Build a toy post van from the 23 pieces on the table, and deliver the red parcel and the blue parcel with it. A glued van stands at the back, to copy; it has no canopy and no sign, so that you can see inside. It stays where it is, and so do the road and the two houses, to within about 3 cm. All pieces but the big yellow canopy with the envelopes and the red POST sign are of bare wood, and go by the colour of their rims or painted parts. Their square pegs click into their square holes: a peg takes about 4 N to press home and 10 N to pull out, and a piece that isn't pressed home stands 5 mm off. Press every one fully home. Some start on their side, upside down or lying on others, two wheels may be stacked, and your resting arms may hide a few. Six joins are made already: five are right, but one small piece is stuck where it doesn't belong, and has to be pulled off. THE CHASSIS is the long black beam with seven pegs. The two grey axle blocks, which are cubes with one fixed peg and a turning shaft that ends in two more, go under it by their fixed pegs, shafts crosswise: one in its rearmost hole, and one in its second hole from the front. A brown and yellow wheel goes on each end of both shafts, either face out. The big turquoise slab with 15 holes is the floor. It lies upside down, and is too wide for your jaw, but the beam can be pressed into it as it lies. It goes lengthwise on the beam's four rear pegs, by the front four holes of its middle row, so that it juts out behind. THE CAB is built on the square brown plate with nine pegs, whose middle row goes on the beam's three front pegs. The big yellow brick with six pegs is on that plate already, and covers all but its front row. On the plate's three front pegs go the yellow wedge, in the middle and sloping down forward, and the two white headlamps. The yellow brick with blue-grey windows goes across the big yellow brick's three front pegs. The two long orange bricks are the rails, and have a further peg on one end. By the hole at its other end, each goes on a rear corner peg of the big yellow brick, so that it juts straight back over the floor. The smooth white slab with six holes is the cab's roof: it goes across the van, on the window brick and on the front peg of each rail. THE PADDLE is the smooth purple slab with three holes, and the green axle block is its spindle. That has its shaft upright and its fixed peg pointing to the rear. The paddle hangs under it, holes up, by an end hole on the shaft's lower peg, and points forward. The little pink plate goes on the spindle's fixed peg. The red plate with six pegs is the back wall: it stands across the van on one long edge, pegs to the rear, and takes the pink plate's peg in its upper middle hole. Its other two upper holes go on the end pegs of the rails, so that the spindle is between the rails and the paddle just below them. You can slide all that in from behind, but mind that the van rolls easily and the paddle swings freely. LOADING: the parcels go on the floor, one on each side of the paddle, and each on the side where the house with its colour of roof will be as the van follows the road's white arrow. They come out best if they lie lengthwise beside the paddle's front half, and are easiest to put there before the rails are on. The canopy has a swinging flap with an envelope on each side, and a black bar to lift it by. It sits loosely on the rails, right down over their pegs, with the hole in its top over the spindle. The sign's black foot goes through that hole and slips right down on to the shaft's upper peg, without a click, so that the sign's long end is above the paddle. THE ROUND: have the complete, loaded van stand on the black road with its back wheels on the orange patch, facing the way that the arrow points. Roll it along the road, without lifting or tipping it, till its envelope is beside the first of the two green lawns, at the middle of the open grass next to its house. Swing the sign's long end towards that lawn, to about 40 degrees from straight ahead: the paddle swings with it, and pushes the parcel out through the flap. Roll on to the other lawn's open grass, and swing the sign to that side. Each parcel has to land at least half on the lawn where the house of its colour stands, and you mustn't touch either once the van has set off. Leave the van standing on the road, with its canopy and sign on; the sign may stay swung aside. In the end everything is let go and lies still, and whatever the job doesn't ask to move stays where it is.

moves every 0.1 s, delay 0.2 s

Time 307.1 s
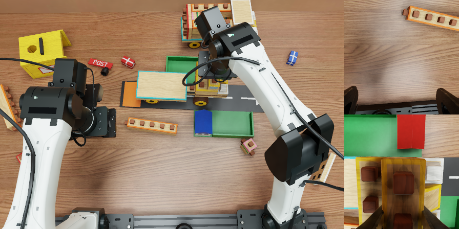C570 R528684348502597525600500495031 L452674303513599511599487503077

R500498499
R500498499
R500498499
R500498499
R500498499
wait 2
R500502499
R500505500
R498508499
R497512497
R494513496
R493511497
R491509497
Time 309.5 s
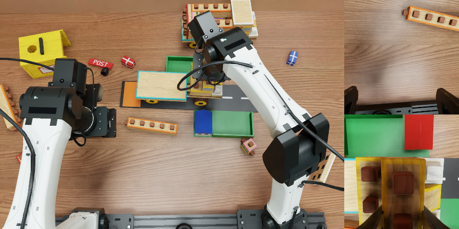C570 R524687348501596527600501494031 L452674303513599511599487503077

R499504500
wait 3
R498502499
R496503498
R497504498
R499504498
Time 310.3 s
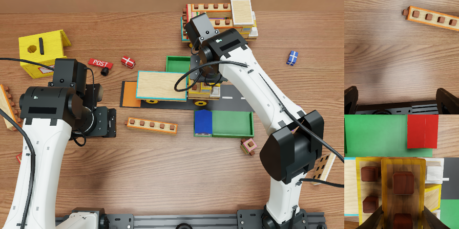C570 R522689348501597526600500494031 L452674303513599511599487503077

R501505498
R502505498
R502506498
R502506498
R502505498
R501503499
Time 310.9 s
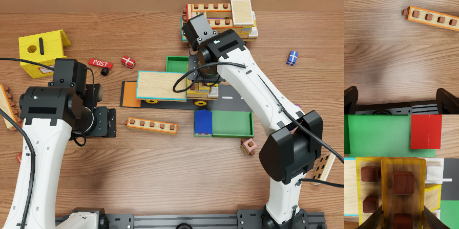C570 R521690348501597526600500494031 L452673303513599511599487503077

hold
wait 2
R501501499
hold
R501501499
hold
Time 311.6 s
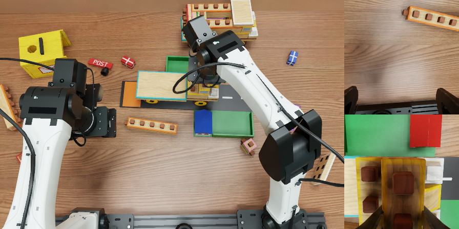C570 R522691348502597525600499494031 L452673303513599511599487503077

R500500500
hold
R500500500
R500501499
R500502499
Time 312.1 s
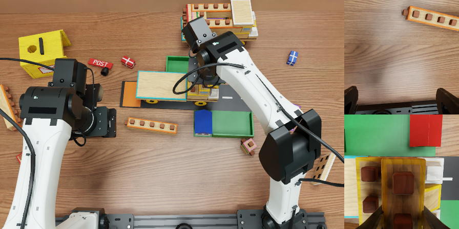C570 R522691348502597525600500494031 L452673303513599511599487503077

R501503498499500500490
R501503497
R501505496498500500490
R501504496
R500503496
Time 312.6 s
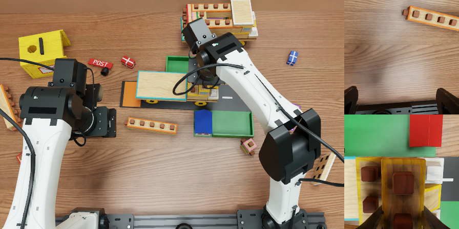C570 R522693348502597525600499494031 L452673303513599511599487503077

R500503497
R500503497
R500503496
R500502496
R500503497
R500502497
R500502497
R500502497
R500502497
R500502497
R500502497
R500502498
R500502498
R500502498
R500501499
hold
R502515494495500499490
R503529489491499497490
R504543484487499496490
R505544483486499496490
R506554478481499495490
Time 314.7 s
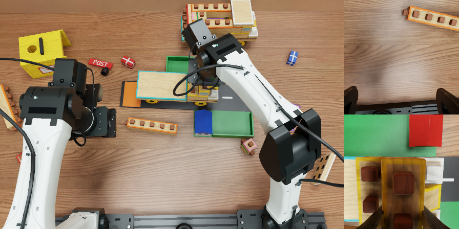C570 R522694348502597526600500494031 L452673303513599511599487503077

R507565473477498493490
R508578468473498492490
R508577468473498492490
R508572468475498493490
R508571468475498493490
R508572468475498492490
R508572468475498492490
R508572468475498492490
R508572468475498492490
R508572468475498492490
R508572468475498492490
R508572468475498492490
R508572468475498492490
R508572468475498492490
R508572468475498492490
R500500500500500500490
hold
R500505499497500499490
R501506499497500498490
R500504499
R500501500499500500490
R500500501500499500490
hold
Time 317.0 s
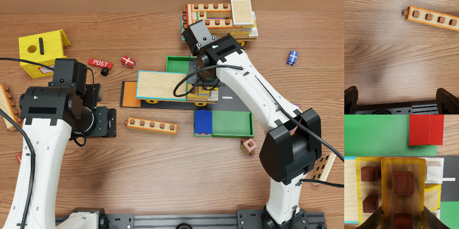C570 R522694348502597525600500493031 L452673303513599511599487503077

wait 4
R500500500500499500528 L501504514501502501500
R500500500500499500528 L502508529502504501500
R499499502501500500517 L503512540502505501500
R499497504 L503508529502505501500
R498495505 L503507528502506501500
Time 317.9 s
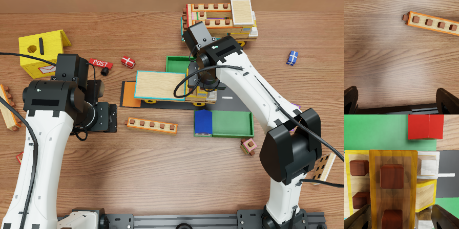C570 R522695346502598522600500493057 L452676310513599511599487502077

R498493505 L504506534504507501500
R498492506 L505509543505508501500
R498492506 L504508529502507501500
R497488507503500501500 L505507529503507501500
R497484506503500501500 L506507535504508501500
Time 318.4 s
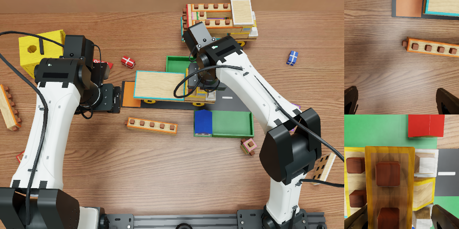C570 R522696345502598521600499493057 L453681323513599511599488497077

R497481506504501501500 L507510543504509501500
R496484506504501501500 L506509529502507501500
R496480505504501501500 L506509529503508501500
R497473503504501501500 L507508534504508502500
R496469504505501502500 L508511543505509502500
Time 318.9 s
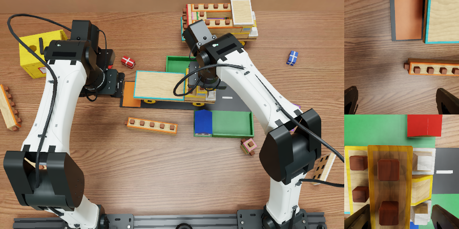C570 R523693345503598520600498493057 L453685335513598512599488491077

R495474505506501502500 L507511530502508502500
R495480506506501502500 L506511529502508501500
R496484505505501502500 L506510534504509501500
R497484505505501502500 L507514541504510502500
R497484505505502502500 L506513529503508502500
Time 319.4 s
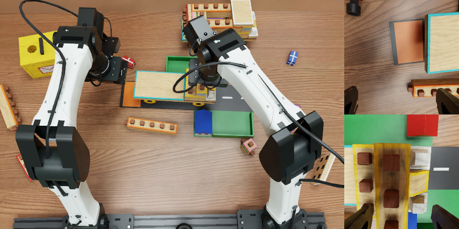C570 R523689344503598520600499494057 L455689349513598515598490484077

R497484505505502502500 L507514529503508502500
R498487504504501501500 L508513533504510502500
R499490502503501501500 L508517541504511502500
R500493501 L507516527502509501500
R501494500 L507520524502510502500
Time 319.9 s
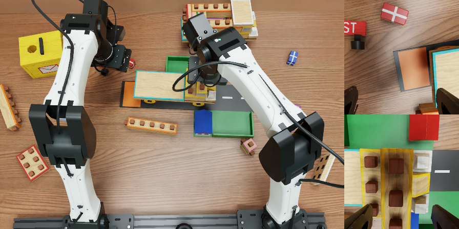C570 R522687346502597523600500494057 L455694363513598518597492476077

R500494500 L508519527503511502500
R500495500 L508522532504512502500
R500495500 L508521523502511502500
R500497500 L507522514502511502500
L507519510503511502500
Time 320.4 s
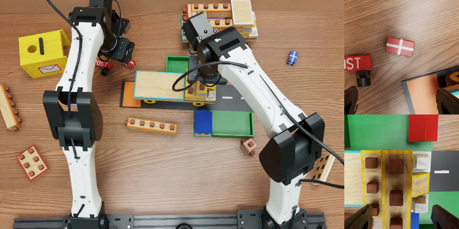C570 R522686346502597524600500493057 L456703374513597519594494466077

L507519508503510502500
L507524502500509502500
L507527498498508502500
L507526497498508501500
L507525497498507501500
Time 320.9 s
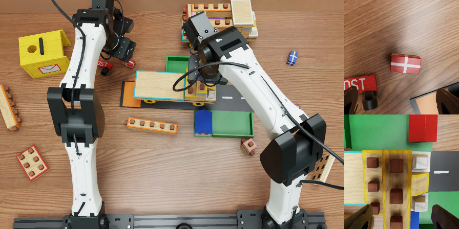C570 R522685346501597524600500493057 L456707378513596524591498458077

L508524497498507501500
L508523497498507501500
L508522496497506501500
L508520495497505501500
L508517495497504500500
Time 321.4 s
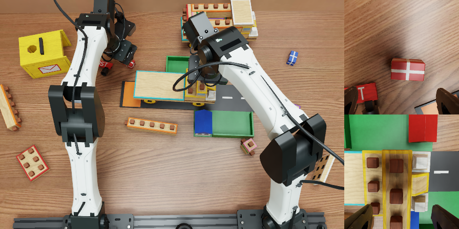C570 R522685346501597524600500493057 L456710379513596525589500454077

L507515495497504500500
L507514495497504500500
L507514495497503500500
L507513496498503500500
L505508497
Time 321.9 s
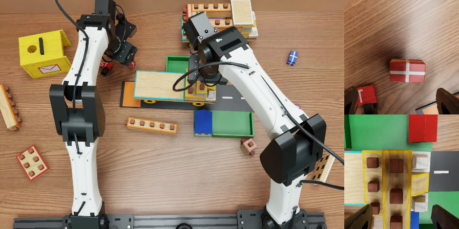C570 R522685346501597524600500493057 L457712379513596523588500452077

L503503499
hold
hold
hold
L502506501
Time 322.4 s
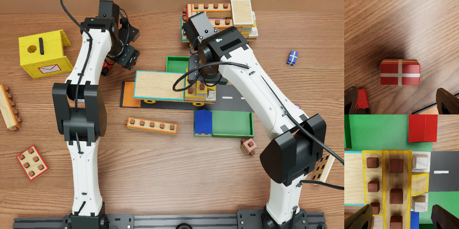C570 R522685346501597524600500493057 L458715378513597522587499450077

L504512501500499499500
L504512499
L504513499
L504512500
L503512501
L503511500
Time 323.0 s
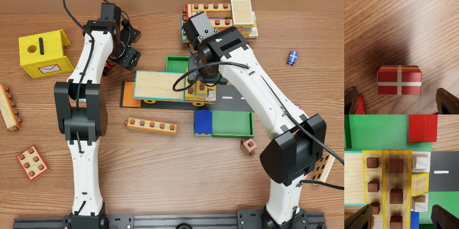C570 R522685346501597524600500493057 L459718379513596523586500450077

L502508500
L502506501
L503506502
L503507503
L503505503
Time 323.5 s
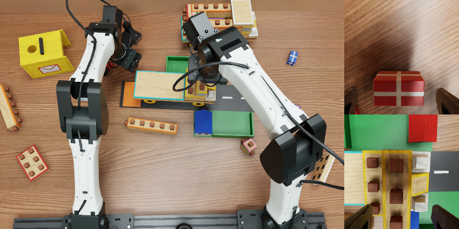C570 R522685346501597524600500493057 L459722379513597522586500450077

L502500504
L502496504
L502495505
L502495505
L502495505
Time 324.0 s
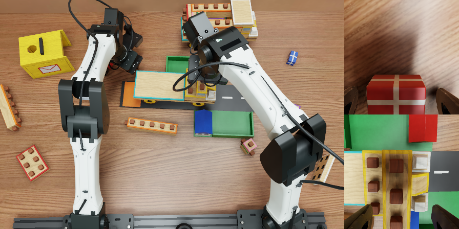C570 R522685346501597524600500493057 L459724379513597520586499449077

L502495505
L501495504
L501496503
L500498502
L500498501
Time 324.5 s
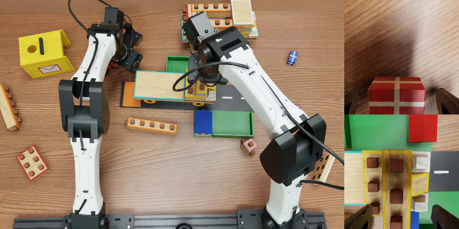C570 R522685346501597524600500493057 L460724380513597521587499451077

hold
hold
hold
L500500499500500500460
L500500499500500500460
L500500499500500500473
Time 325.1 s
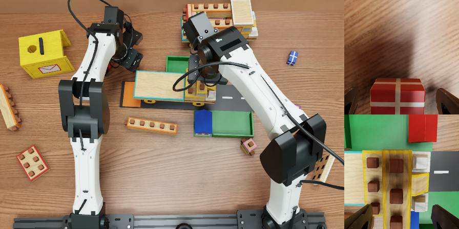C570 R522685346501597524600500493057 L460723380514597522587499451057

L500500499500500500487
L500501499500500500487
L500501499500500500487
hold
L500501498
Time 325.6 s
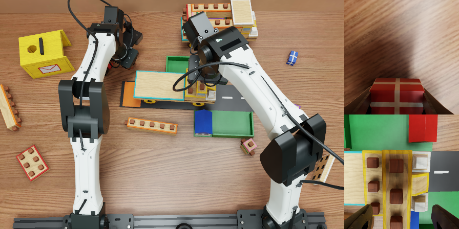C570 R522685346501597524600500493057 L460723380514596523587499451043

L500501498
L500501498
L500501498
L500501498
L500501498
L500501498
L500501498
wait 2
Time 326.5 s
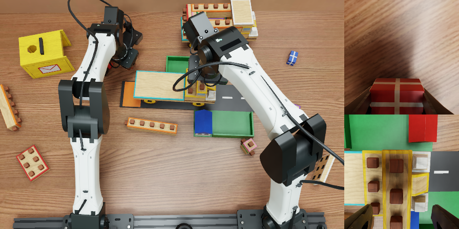C570 R522685346501597524600500493057 L460723380514596523587499451043

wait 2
R501489497500501500500 L500494500
R502479495500502500500 L500486502
R513466498501506500500 L502476504500499500490
R523457505503509502500 L504466509503497500490
R532475514504510502500 L508459513506495500490
R539495521504511501500 L511457510506494500490
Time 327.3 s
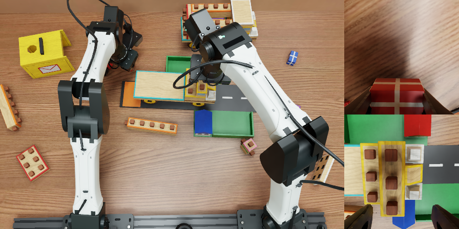C570 R524678343503598522600499491057 L460719378514597518587497452043

R540509522502510500500 L511454508507493500490
R538518517500509500500 L514448507508492501490
R536522517500509500500 L517441504509490501490
R533523514499508499500 L517435506511490501490
R522514508499505499500 L521435503512489501490
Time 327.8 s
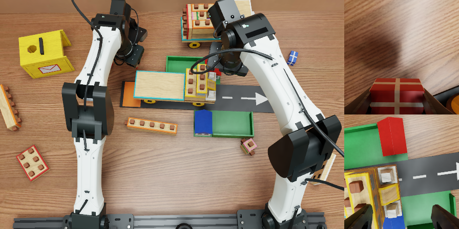C570 R537682352504597525597502476057 L467713375513598514590494458043

R512507503 L523438500512488501490
R507505501 L522446497511489501490
R506505501 L525455492509488501490
R506505501 L526464486507487502490
R506504501 L524471486506487502490
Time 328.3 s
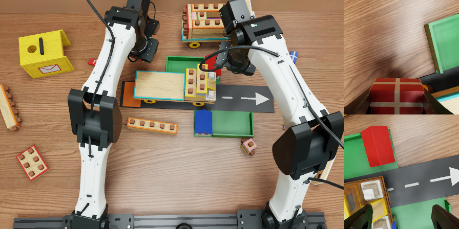C570 R541684353505597525596502472057 L479698371512597521594496466043

R505504501 L525479486506486501490
R505503501 L524483488507485501490
R503503501 L521485490507486501490
R502503500 L513482497508488501490
R501503500 L507485501508489500490
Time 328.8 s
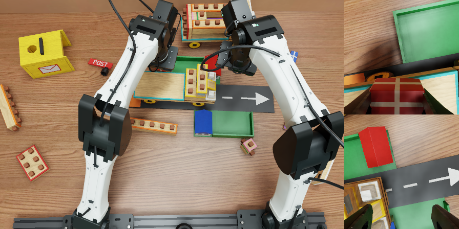C570 R543684354506597525596502472057 L493699361507598520597497478043

R500503500 L503487504508490500490
R500502500 L502489504508491501490
R500502500 L504488504508493501490
R500502500 L504486505508494501490
R500502500 L502483506508494500490
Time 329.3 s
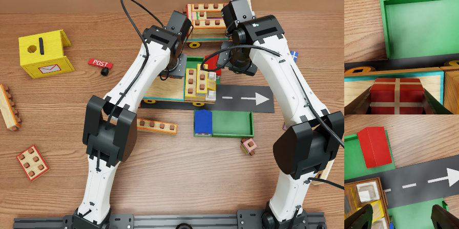C570 R543684353506597525596501472057 L497703358505598521599498486043

L502484506508494500490
L502486505507495500490
L504488504506496500490
L504489504505497500490
L503488504505498500490
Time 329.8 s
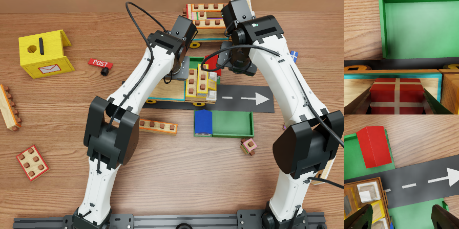C570 R543685354506597524596501472057 L498704358503597524600499492043

L502488504505499500490
L502489505505499500490
L502488505504499500490
L502488505504499500490
L502489505504500499490
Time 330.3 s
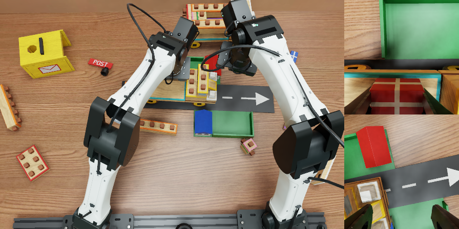C570 R543685353506597524596501472057 L498704357502597525600499493043

L501489505504500499490
L500489505503500499490
L498490504503500500490
L499491504
L499492504
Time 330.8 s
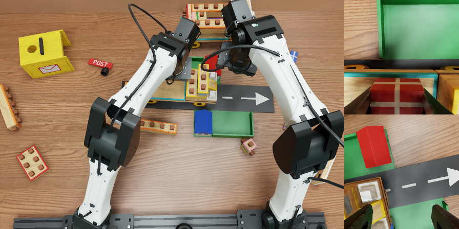C570 R543685353506597524596501472057 L499703357503597526600499493043

L499495504
L499496503
L499498502
L499499502
L500499502
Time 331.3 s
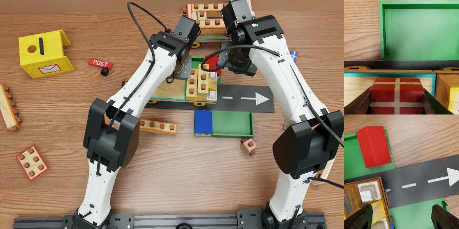C570 R543685353506597524596501472057 L499701358503596528600499494043

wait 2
L499502499
L499502499
L499502499
L499502499
L500502499
L500502499
L501504499498499500490
L503506498
L503508499
L502511499
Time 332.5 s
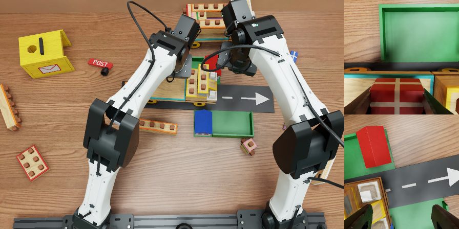C570 R543685353506597524596501472057 L499700359503596529600499493043

L502512499
L502512499
L501513498
L501513498
L501513498497499501490
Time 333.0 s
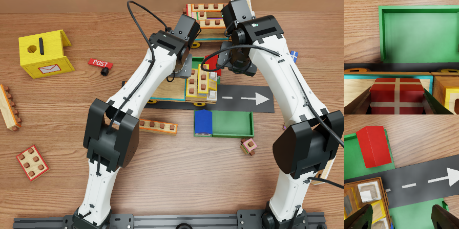C570 R543685353506597524596501472057 L499700359503596529600499493043

L501513497497499501490
L501513497497499501490
L501513497497499501490
L501512498497499501490
L501512498
L501509498
L501504498
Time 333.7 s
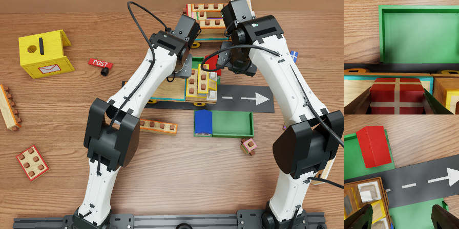C570 R543685353506597524596501472057 L499702359502596528600499494043

hold
hold
hold
hold
R513505506 L500499499500501500514
R526511511500501500500 L499500499500501500510
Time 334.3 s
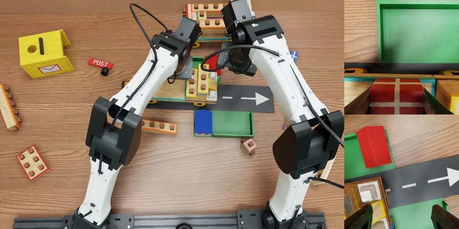C570 R543685353506597524596501472057 L500703359502596527600499494043

R533514513 L499500499500501500507
R535515512499500500500 L500498500
R532515512 L500496500
R529514511499498501500 L501495501
R530514512 L501493501
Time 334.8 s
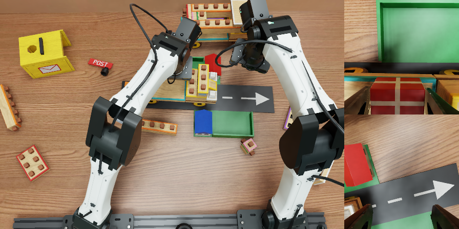C570 R556689359508596526594501467057 L500704358502596527600499494053

R531515513498497501500 L501490501
R530513513499497501500 L502489502
R530511515 L503485503
R530507518502497501500 L503482503
R529505519502498501500 L503480503503500498500
